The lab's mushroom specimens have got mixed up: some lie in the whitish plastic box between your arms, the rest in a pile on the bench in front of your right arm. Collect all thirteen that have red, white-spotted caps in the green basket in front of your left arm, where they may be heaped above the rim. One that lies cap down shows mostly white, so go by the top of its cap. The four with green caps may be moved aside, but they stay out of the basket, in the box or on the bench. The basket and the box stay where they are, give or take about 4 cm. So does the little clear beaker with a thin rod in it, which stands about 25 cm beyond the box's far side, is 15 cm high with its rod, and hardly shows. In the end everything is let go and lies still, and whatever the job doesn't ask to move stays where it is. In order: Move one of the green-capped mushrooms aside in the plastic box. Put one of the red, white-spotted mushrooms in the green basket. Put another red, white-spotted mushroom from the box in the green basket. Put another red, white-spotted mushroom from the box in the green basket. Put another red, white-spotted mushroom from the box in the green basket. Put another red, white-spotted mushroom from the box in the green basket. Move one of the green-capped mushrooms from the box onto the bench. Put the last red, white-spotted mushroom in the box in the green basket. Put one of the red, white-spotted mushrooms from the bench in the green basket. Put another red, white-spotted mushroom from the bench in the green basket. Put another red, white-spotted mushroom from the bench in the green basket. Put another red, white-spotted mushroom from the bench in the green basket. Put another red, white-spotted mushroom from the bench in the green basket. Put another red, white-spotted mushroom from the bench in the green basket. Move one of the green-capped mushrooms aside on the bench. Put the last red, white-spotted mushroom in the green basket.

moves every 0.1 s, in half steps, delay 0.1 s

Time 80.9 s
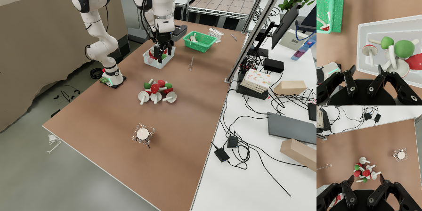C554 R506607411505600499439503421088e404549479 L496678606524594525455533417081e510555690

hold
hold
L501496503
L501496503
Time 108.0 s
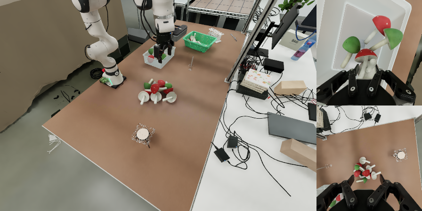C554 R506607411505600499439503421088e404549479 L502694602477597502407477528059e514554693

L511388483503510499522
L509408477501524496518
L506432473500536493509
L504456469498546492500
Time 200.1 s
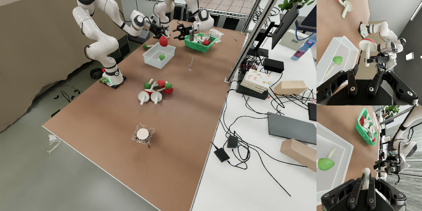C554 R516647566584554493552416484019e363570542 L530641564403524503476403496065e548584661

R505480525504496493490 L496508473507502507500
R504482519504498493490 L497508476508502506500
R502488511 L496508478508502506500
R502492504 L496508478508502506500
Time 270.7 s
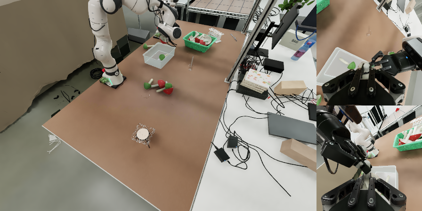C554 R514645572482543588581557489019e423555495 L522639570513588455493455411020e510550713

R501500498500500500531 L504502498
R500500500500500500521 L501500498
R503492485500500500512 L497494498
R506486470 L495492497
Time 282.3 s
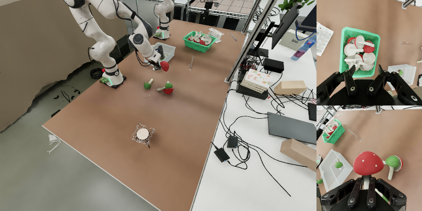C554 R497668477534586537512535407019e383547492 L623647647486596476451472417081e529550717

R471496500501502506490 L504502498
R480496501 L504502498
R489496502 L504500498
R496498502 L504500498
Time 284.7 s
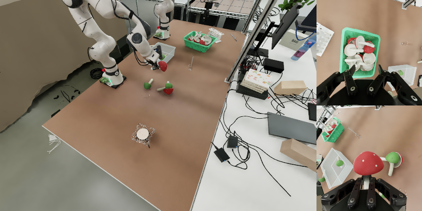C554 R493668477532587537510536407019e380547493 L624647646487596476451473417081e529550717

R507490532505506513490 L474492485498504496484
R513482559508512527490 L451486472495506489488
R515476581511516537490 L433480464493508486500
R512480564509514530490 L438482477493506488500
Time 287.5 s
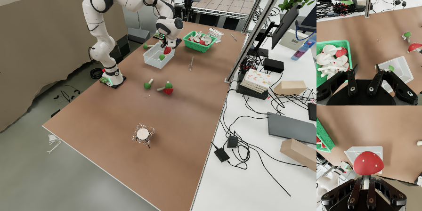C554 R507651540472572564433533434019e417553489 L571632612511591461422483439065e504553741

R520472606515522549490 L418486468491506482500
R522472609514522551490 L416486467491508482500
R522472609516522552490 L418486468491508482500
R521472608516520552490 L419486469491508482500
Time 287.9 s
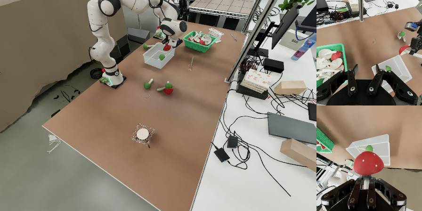C554 R510648554466560572420522444019e426557489 L558629605515589457418487445065e501554742

R520472606516520552490 L422486469489506480500
R517474592512518547490 L422486469489506480500
R514476579511514541490 L423488467489506480500
R507478553506508531490 L425488468490508483500
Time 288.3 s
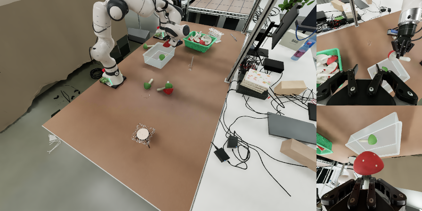C554 R513647567462547579413509452019e434561489 L546626598520585452414492450065e499555742

R502480533503504521490 L426488467490508483500
R499482519503502514490 L427486465490508483500
R495482514502502511490 L427484462491508482500
R494482513500502510490 L426484459491506482500
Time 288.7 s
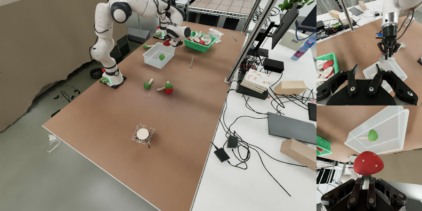C554 R515646570461544581412506454019e437564489 L533625592524582447410498456065e496555741

R492484512500502510490 L428482456490506483500
R493488510500502507490 L432482451490506483500
R494492508 L438482453490506483500
R497496505 L457486461492504487500
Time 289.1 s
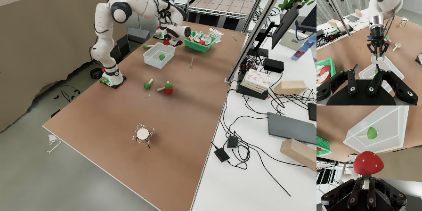C554 R514644571460543581411502454019e437564489 L521623586528577443408504461065e492556740

L463488465492504490500
L471488468493502493500
L473490472493502493500
L476490474495502494500
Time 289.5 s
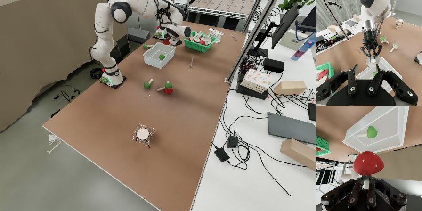C554 R514644571459542581411502455019e437564489 L515621582529575440407507464065e490556738

L483492479495500494500
L486492481493500496500
L488494482495500497500
L487494484495500497500
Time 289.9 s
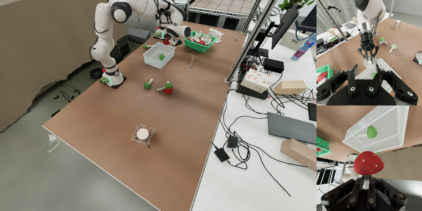C554 R514644571459542581411502455019e437564489 L512621580530573439407509465065e489556736

L487494484495500497500
L487492484495498497500
L492494487495498497500
L498494489
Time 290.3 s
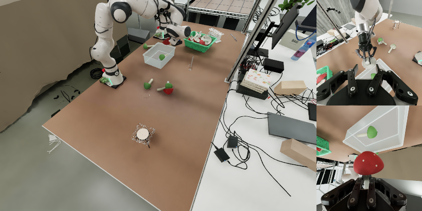C554 R514644571460542581411502455019e437564489 L509620578530573438406510466065e489556735

L503496492
L504496493
L503496495
L503496495
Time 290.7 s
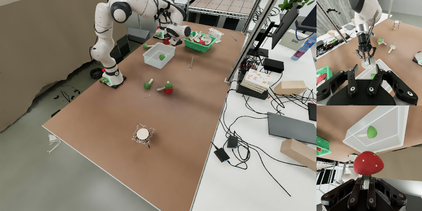C554 R514644571460543581411502455019e437563489 L509620578531572438406510466065e488556735

L502496497
L502498497
hold
hold
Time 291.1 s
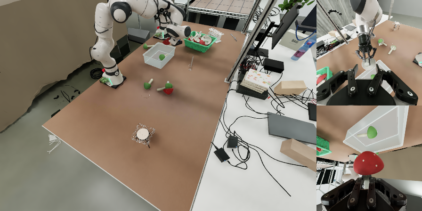C554 R514644571460543581411502455019e437563489 L509620577531571437407510465065e488556735

hold
hold
hold
L503510492500500500487
R501498498 L507520486499498502487
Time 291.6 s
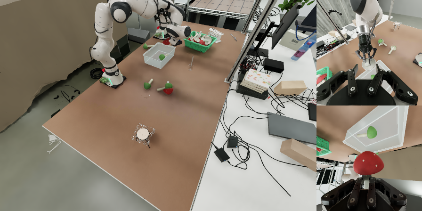C554 R514644571460543581411502455019e437563489 L509620577531571437407510465062e488556733

L515538474498498503490
L520552463499496504500
L523556460
L520556460
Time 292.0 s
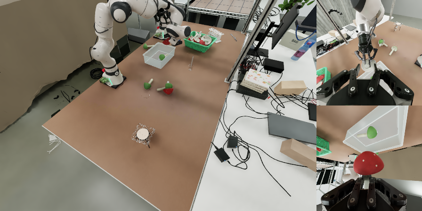C554 R514644571460543581411502455019e437563489 L512626573532571437407509463052e488555728

L517548461
L514540461
L512534465
L511530466
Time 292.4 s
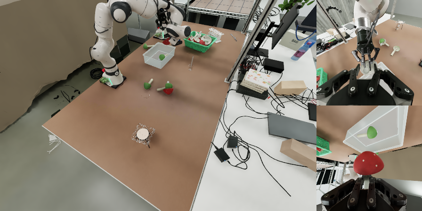C554 R514644571460543581411502455019e437563489 L515633568532571437408509463052e490554720

L506520477499500502460
L505512486499500502460
L502504494499500502460
L501500498500500500462
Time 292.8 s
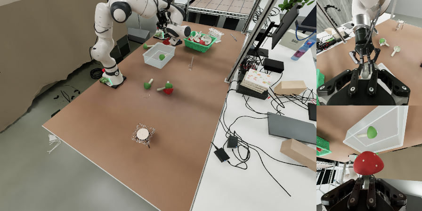C554 R514644571460543581411502455019e437563489 L516636565531571437407507463029e491553715

L500498500500500500471
R503500502 L496498499500500500481
R503500502500500500531 L494498501500500500482
R502500504500500500531 L494498501500500500482
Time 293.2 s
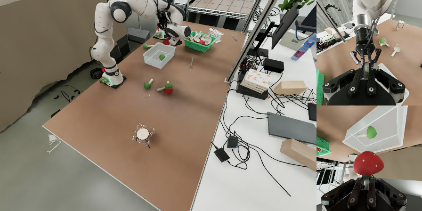C554 R514644571460542581411502455019e437563489 L517636565531571437408507463019e491553715

R502500504500500500530 L494498501500500500482
R502500504500500500521
R510494490500500500512 L503500502
R516486477 L505502503
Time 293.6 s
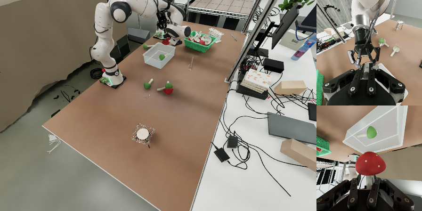C554 R514644571460543581411502455050e437563489 L515635564531571437407507463019e491553715

R524478451 L518500512503502499490
R529472425 L531500521506504502490
R522484406495494497530 L553500539511510502490
R512498397488488492530 L568506553515514506490
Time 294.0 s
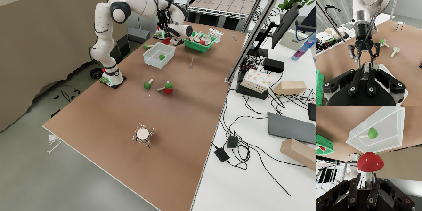C554 R518640563461543582410503456053e437563487 L518633565530571437407507464019e494553717

R497518401485482487527 L577510562520518506490
R484532407484478482518 L578514567522520507490
R477538409483476479509 L575516568522522507490
R473540409483476479500 L571514570522524507490
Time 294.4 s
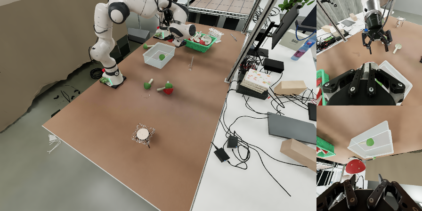C554 R518642550459552575414507449080e436563485 L531633573523577440405505470019e501551722

R470540405483476479500 L568512570520524506490
R467540403482476480500 L569508573520524506490
R463542402482476480500 L566504577518524505490
R460542403482476480500 L564502577518524505490
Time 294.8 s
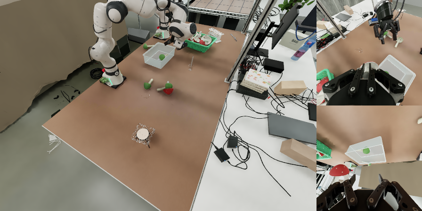C554 R516648537458562566421510440080e434562484 L544634581515583446402504479019e506550726

R460544403483476479500 L562500576517524507490
R461544404483478479500 L561500573519524508490
R466546404483480479500 L561500570518524510490
R468550405483480479500 L562498566518526510490
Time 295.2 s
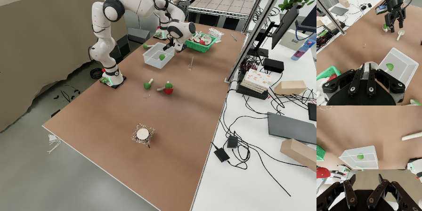C554 R512652524458570557428512431080e431560483 L556634591509588453401503487019e509550730

R468552405483482479500 L559498562517526511490
R468552405483482479500 L560496560517526511490
R468552405483482479500 L560498558517526511490
R466550407485480480500 L564498555515526513490
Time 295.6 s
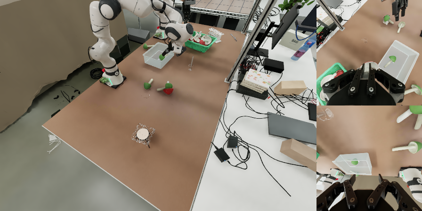C554 R510659511460578549435513425080e427558483 L567633601502592460400500495019e512550732

R466550407481478478500 L568502553515526513490
R466552407481476475500 L571504553517526511490
R466552407479474474500 L572506551517526511490
R466550407479474474500 L573506549517526511490
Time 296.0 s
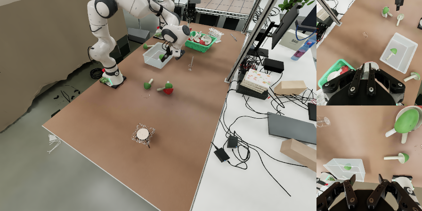C554 R507666498465585539443514419080e423555483 L578633610494594467400495504019e515550730

R466548407479474474500 L574506551517526511490
R466548407479472474500 L576506552517526511490
R465548406479472474500 L578508553518526510490
R464548408478474475500 L579508554518526510490
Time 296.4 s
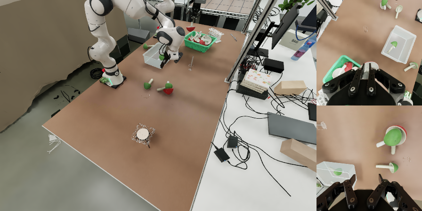C554 R504672486472592527454512412080e418553483 L589634618487596475401490512019e519550725

R464548408480474477500 L581508555518526510490
R465548409480474477500 L583508556519526511490
R467548410480474477500 L583510556519528511490
R467546410480474477500 L584510557519528511490
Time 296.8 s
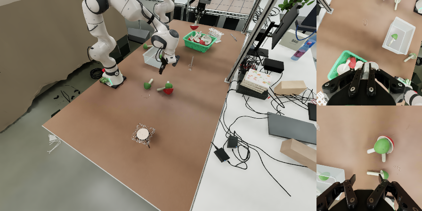C554 R501679473481597516464508407080e414552483 L601634626481597484403484519019e525550717

R466546411481474478500 L583510556519528511490
R467544413480474479500 L584510557518526510490
R470538424484476482500 L584510557518526510490
R473532436486478485500 L583510559519526511490
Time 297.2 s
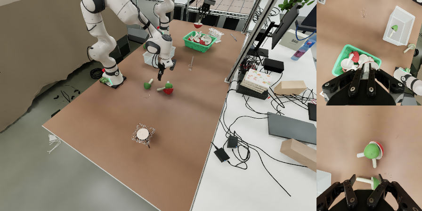C554 R498686461490599506473503404080e411551483 L612636635477597493406479526019e532552709

R479520459490482490500 L583508559519528511490
R487508477492486494500 L578508556519526511490
R491502489495490497500 L561506542513522509490
R493498493495490497500 L553506536512520508490
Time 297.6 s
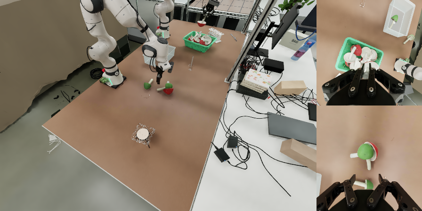C554 R497689457493600503476502403080e410551482 L624637643473596503409474531019e539555701

R493500493497490498500 L545504533510520510490
R493500493497490498500 L539500531510518510490
R493502493497494498500 L535500531509516508490
R495502494 L528500526507516507490
